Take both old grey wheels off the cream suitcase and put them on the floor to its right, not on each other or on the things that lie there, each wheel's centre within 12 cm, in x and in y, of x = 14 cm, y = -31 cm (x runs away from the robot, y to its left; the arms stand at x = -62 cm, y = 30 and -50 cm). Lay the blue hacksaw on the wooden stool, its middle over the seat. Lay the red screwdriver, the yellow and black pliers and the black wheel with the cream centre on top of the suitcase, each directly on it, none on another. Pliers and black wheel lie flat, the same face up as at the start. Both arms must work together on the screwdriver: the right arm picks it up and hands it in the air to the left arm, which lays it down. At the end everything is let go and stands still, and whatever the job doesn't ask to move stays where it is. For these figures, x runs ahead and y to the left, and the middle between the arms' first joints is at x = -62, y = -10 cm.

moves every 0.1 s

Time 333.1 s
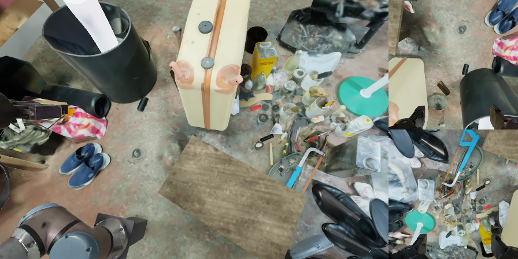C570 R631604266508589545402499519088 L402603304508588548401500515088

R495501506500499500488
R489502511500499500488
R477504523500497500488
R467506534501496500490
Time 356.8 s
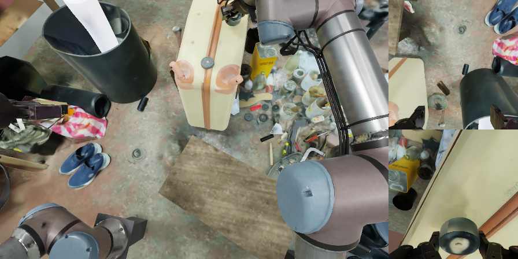C570 R526631405483584551405500468056 L402603304508588548401500515088

R489521508
R493514505
R496509503
R498505502
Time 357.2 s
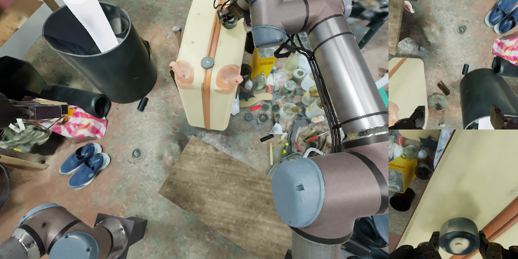C570 R524635407483584551405500468056 L402603304508588548401500515088

R499503501
hold
hold
hold
hold
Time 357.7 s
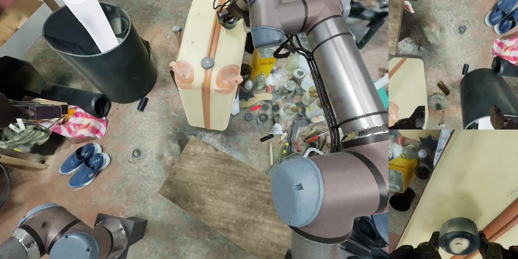C570 R523635407483584552405500468056 L402603304508588548401500515088

R500500499500500500514
R500500499500500500512
R500500499500500500512
R500499499500500500512
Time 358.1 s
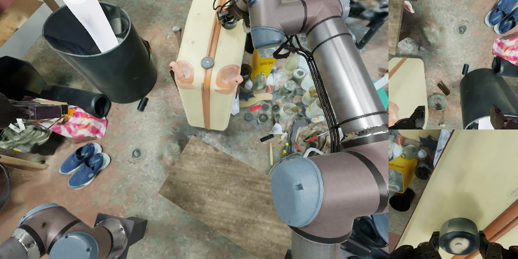C570 R523636407483584551405500468062 L402603304508588548401500515088

R501491496500500500512
R502482493
R502469482
R501458472499500500500
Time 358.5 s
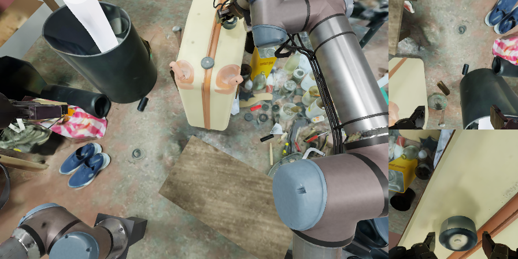C570 R523633406483584551405500468067 L402603304508588548401500515088

R492459456497500499500
R484462444495499498500
R471474429492499497500
R460485417490498497500
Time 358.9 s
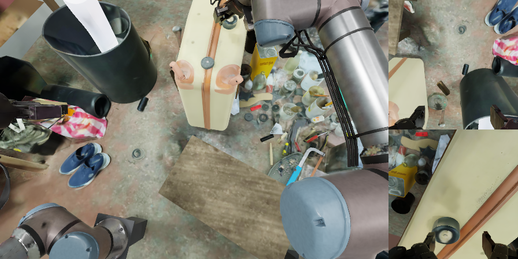C570 R520623392484586548405500468067 L402603304508588548401500515088

R456493414489498496500
R454499415489498496500
R459501425490498497500
R464502434491498497500
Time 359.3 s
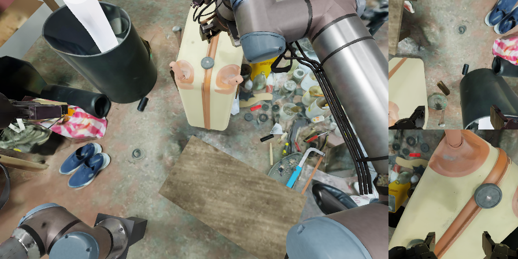C570 R510622372486591540406500466067 L402603304508588548401500515088

R473501450493499498500
R480501462495499498500
R487500476497500499500
R492500486
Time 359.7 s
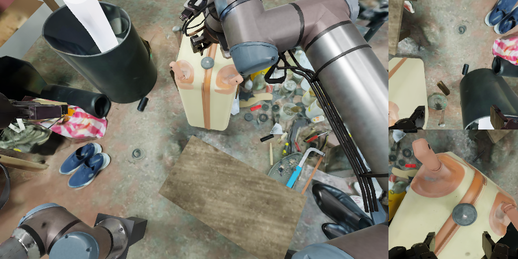C570 R504623362487593536406500465067 L402603304508588548401500515088

R496500493
R498500496
hold
hold
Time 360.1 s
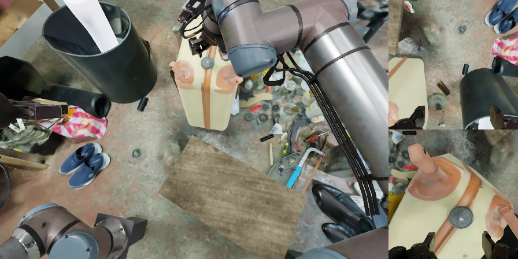C570 R504623361487593535406500465067 L402603304508588548401500515088

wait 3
R498507500
R496515500
R494528501
R493537502
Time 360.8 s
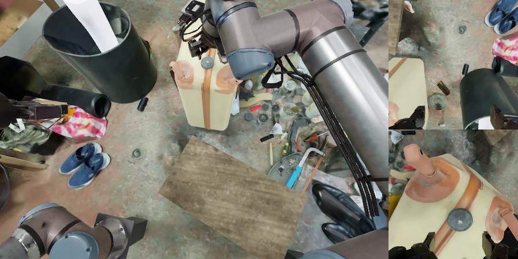C570 R503625360487593535406500465067 L402603304508588548401500515088

R494539503
R495538504
R497531504
R498526503
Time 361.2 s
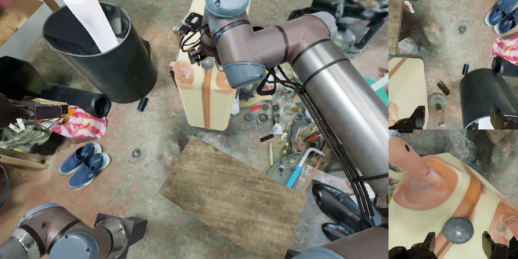C570 R502634361487593535406500465067 L402603304508588548401500515088

R498518502
R499513502
R499508501
R499505501
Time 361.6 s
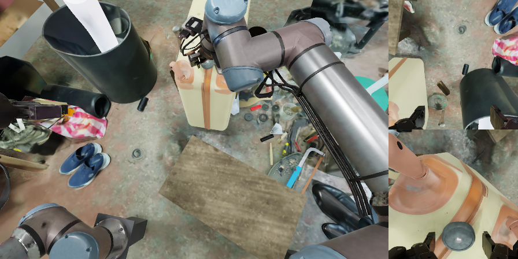C570 R501637361487593535406500465067 L402603304508588548401500515088

R500504501
R500503501
R500503501
R500502501
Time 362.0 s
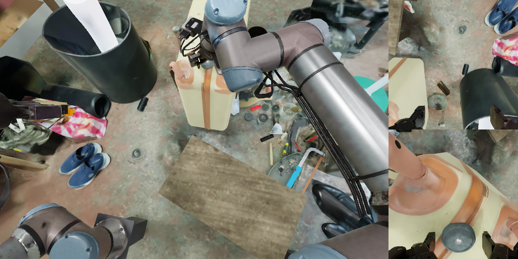C570 R501637361487593535406500465067 L402603304508588548401500515088

hold
hold
hold
hold
hold
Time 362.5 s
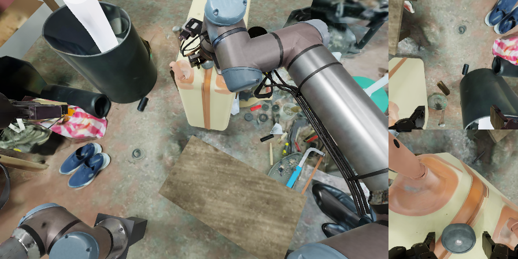C570 R501638362487593535406500465067 L402603304508588548401500515088

R500499500500500500460
R500498500500500500460
R500499500500500500460
hold
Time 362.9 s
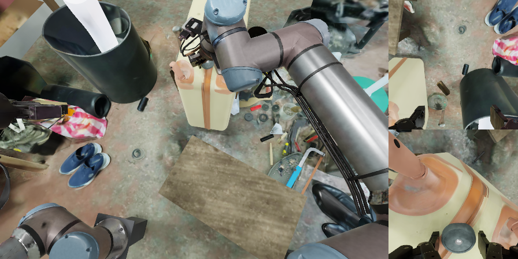C570 R501638362487593535406500465057 L402603304508588548401500515088

R500499500500500500460
R500500500500500500460
R502491500500500500460
R503483500500500500460
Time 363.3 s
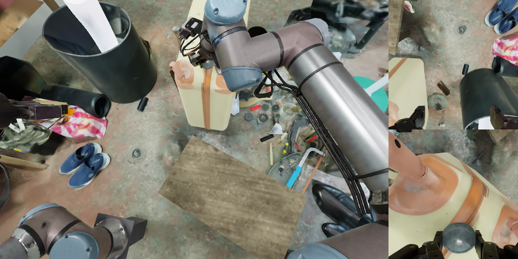C570 R501637362487593535406500465047 L402603304508588548401500515088

R512468499
R520455499
R538453496
R552455494
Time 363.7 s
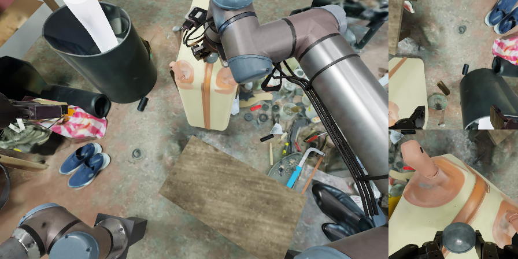C570 R504630362487593535406500465047 L402603304508588548401500515088

R574466490
R590476486
R603486484
R611491482
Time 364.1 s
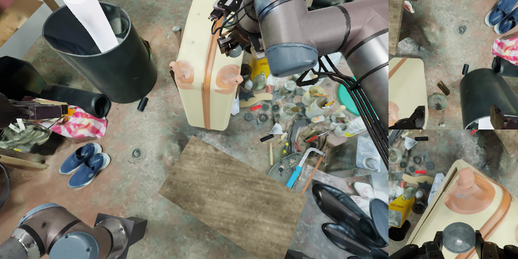C570 R523622360487593535406500465047 L402603304508588548401500515088

R612500482
R611507481
R601522482
R592535484
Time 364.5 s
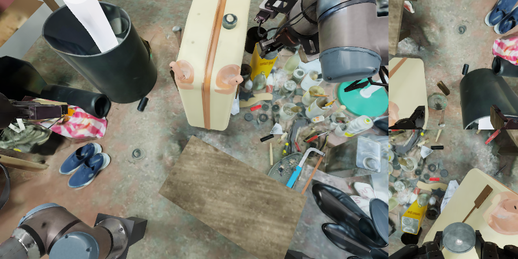C570 R550622356487593535406500465047 L402603304508588548401500515088

R576553486
R563568488
R546585491
R532598493
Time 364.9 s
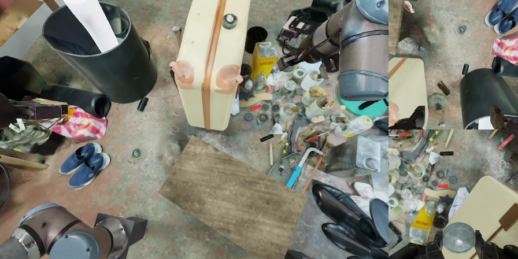C570 R569638353487593535406500465047 L402603304508588548401500515088

R519608494
R510616496
R504619496
R500620496
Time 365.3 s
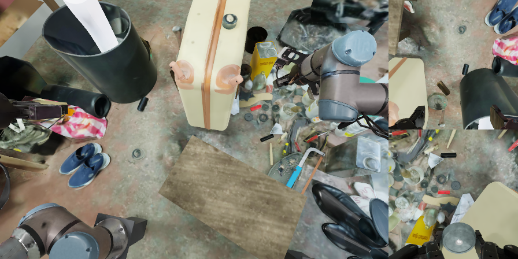C570 R572661353487593535406500465047 L402603304508588548401500515088

R499621496
R498621496
R498621497
R497621497
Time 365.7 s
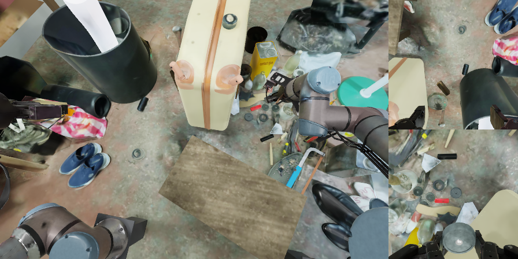C570 R572694353487593535406500465047 L402603304508588548401500515088

R497621496
R496621496
R496621496
R496621496
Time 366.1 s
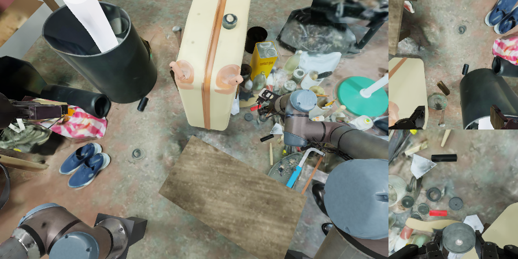C570 R571723352487593535406500465047 L402603304508588548401500515088

R497621496
R497620497
R498613497
R498607498
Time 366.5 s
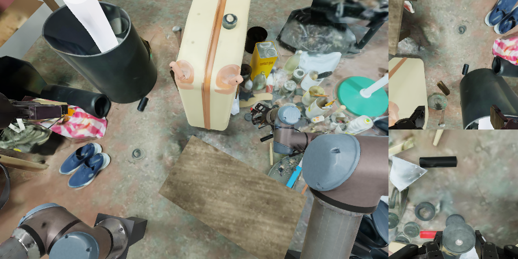C570 R571748352487593535406500465047 L402603304508588548401500515088

R498593498
R498580498
R499563498
R499549498
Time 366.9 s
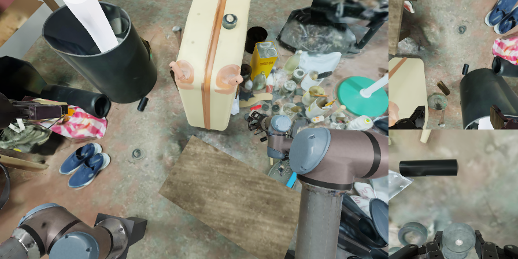C570 R571772352487593535406500465047 L402603304508588548401500515088

R499536499
R499528499
R499518499
R499511499
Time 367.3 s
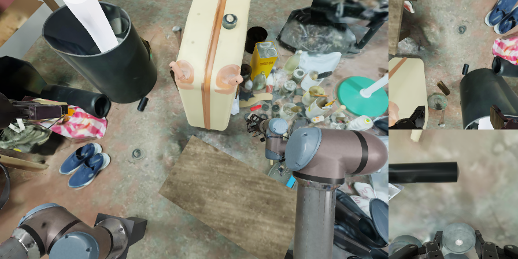C570 R570779352487593535406500465047 L402603304508588548401500515088

R499506499
R500503499
hold
hold
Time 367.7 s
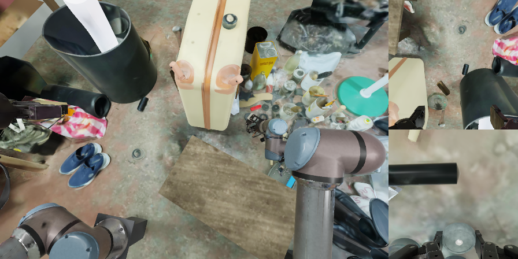C570 R570780351487593535406500465047 L402603304508588548401500515088

hold
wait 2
R500500500500500500515
R500500500500500500515
R500500500500500500515
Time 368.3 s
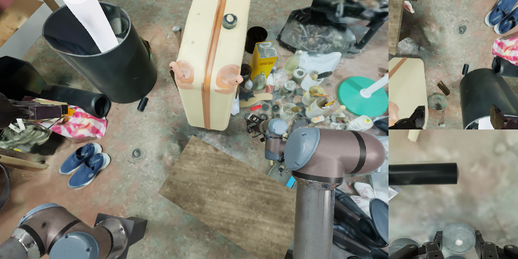C570 R570780351487593535406500465047 L402603304508588548401500515088

R500500500500500500515
R500492498500500500515
R501484496
R504467491499501500500
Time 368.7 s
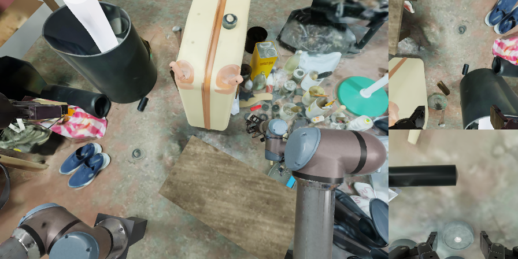C570 R570780351487593535406500465062 L402603304508588548401500515088

R507451488499502500500
R518437477494510501500
R529427468490517502500
R542427457484529503500
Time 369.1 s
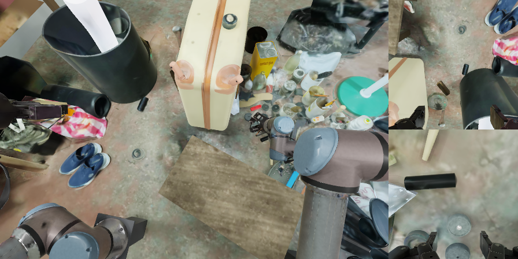C570 R574765346489594532404498472062 L402603304508588548401500515088

R553430449479539503500
R561437442474546504500
R566442437472550504500
R567450428469550504500
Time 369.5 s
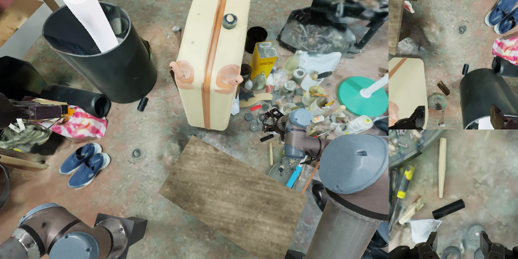C570 R588750333494599515401493508062 L402603304508588548401500515088

R567457420468549505500
R562471411468543506500
R556483403469537507500
R546499399472528508500
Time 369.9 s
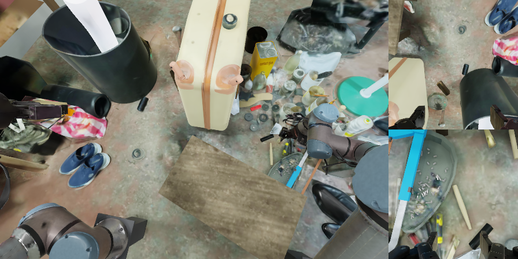C570 R604743313491599491411496545062 L402603304508588548401500515088

R538511396475521509500
R529520403479513510500
R522525410482508510500
R516525423486504509500
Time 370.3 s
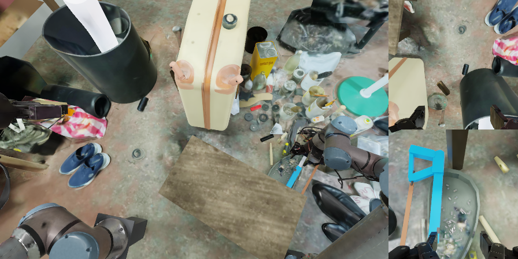C570 R612746292483595476418499557062 L402603304508588548401500515088

R511525434489502508500
R508520450492501506500
R506515462494500504500
R504510476496500503500
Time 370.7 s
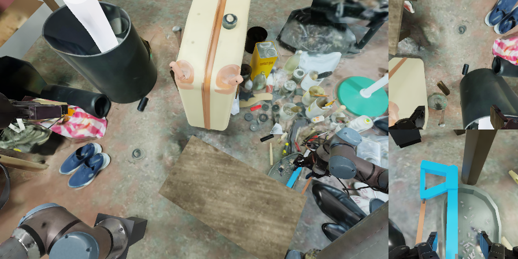C570 R615752276476591467419500558062 L402603304508588548401500515088

R502506486
R501503493
R501501496
R500500498
